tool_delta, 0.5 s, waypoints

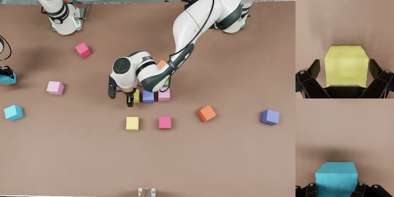R -835 971 472, 0 100 0, -98 0 -22, 56. L -119 996 360, 0 100 0, 0 0 100, 88. Camera 1027, -3 94 33, 100 3 0

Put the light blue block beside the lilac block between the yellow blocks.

R559365417500501503460 L445495420500500493501
